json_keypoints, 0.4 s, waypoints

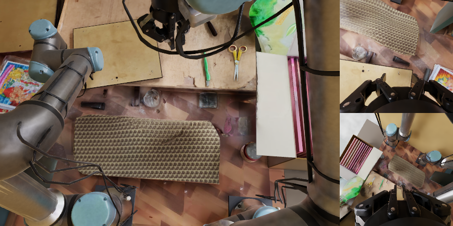R 368 31 574, -1 0 -100, -52 85 0, 18. L 504 458 67, -9 -4 -100, -36 93 0, 84. Camera 80 3 976, 31 7 -95, 8 -100 -4
{"right": {"points": [368.9, 31.4, 693.6, 378.1, 15.2, 573.6, 358.4, 47.6, 573.7]}, "left": {"points": [514.2, 462.4, 186.3, 485.2, 506.8, 66.7, 522.5, 409.5, 66.9]}}

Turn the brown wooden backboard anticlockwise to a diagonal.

{"right": {"points": [368.9, 31.5, 693.5, 378.1, 15.3, 573.5, 358.5, 47.6, 573.6]}, "left": {"points": [515.7, 462.1, 189.7, 486.1, 508.1, 70.1, 524.6, 407.6, 70.3]}}
